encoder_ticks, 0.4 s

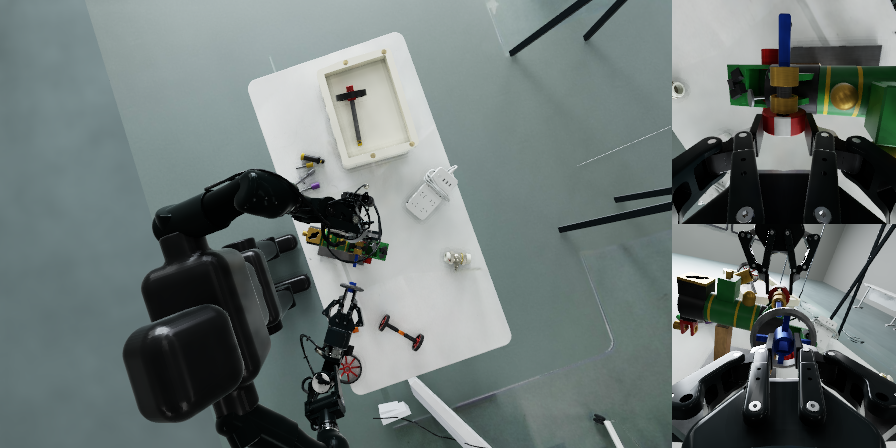R joints 54 -42 -30 97 30 42 37, 324 -86 201, 57 81 -14, 81 -52 28, 24. L joints -118 6 51 -78 -68 -4 31, 407 67 212, 14 -24 -96, -83 50 -25, 42. Camera 334 84 1414, 1 4 -100, 95 -32 0
2660,1571,1703,3154,2394,2531,2473,24,708,2121,2628,1159,1279,2007,2402,42

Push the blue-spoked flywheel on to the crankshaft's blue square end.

2580,1627,1795,3048,2302,2585,2472,0,708,2121,2628,1159,1279,2007,2402,0
